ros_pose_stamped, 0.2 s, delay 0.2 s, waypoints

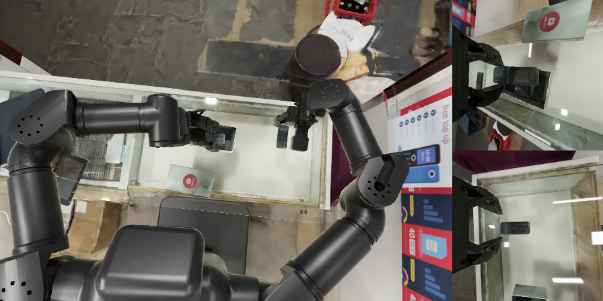R 481 -328 50, 0 0 -100, 6 100 0, 63. L 399 -67 84, 1 -40 -92, 100 8 -2, 45. Camera 215 -100 1006, 15 0 -99, 10 -100 1
right_pose: {position: {x: 0.4807, y: -0.3281, z: 0.0500}, orientation: {x: 0.032, y: 1.000, z: 0.000, w: 0.001}}
right_gripper: {position: 0.0627}
left_pose: {position: {x: 0.3991, y: -0.0674, z: 0.0837}, orientation: {x: 0.661, y: 0.722, z: -0.146, w: 0.143}}
left_gripper: {position: 0.0450}

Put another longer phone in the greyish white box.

right_pose: {position: {x: 0.4808, y: -0.3286, z: 0.0506}, orientation: {x: 0.040, y: 0.999, z: 0.001, w: -0.001}}
right_gripper: {position: 0.0635}
left_pose: {position: {x: 0.3947, y: -0.0847, z: 0.0855}, orientation: {x: 0.691, y: 0.690, z: -0.156, w: 0.145}}
left_gripper: {position: 0.0323}
